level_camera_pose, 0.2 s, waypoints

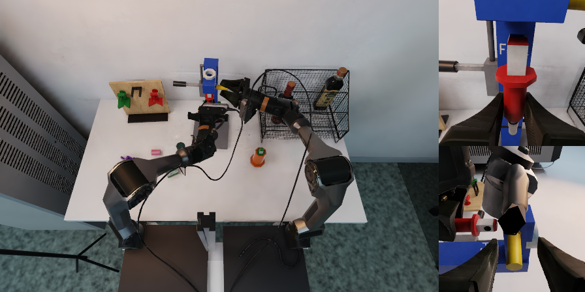R 28 615 532, -91 -2 41, 1 -100 -1, 45. L -23 713 547, 7 17 98, 100 0 -7, 19. Camera 965, 2 89 46, 100 -2 0
R507654383409498541501400499045 L494678387507517598600500493019

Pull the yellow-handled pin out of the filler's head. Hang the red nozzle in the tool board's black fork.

R508654383409499541501400499046 L494678387507517598600500493005
